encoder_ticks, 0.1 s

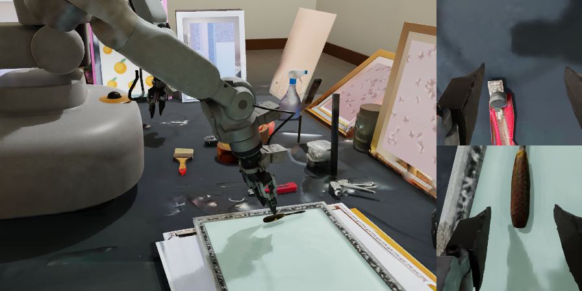R joints -39 36 -23 71 57 -34 -3, 451 -395 90, 34 10 -93, 28 -96 0, 41. L joints -2 -32 94 -87 -73 41 -3, 243 393 81, -15 10 -98, -68 -73 3, 53. Camera 158 -1218 600, 19 91 -38, 98 -20 0
1604,2460,1785,2860,2695,1664,2010,41,2023,1689,3116,1056,1216,2520,2014,53

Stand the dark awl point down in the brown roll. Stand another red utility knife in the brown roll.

1608,2459,1777,2859,2701,1666,2011,41,1959,1640,3244,1084,1143,2521,1995,54
